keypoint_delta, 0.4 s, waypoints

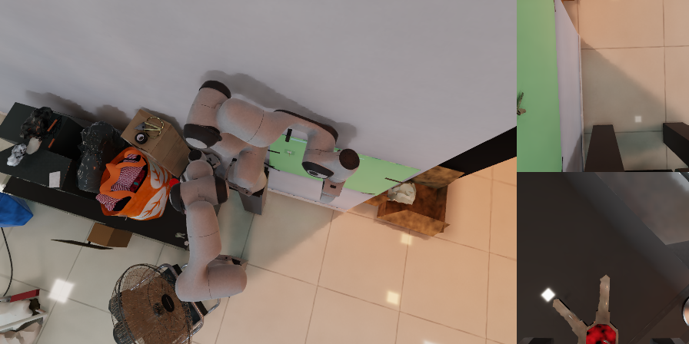R -327 1532 474, 0 100 -1, 87 1 49, 51. L 279 1066 287, -1 100 1, -29 1 -96, 78. Camera 1561, 0 96 29, 100 0 0

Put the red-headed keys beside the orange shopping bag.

R500517500496499498504499502
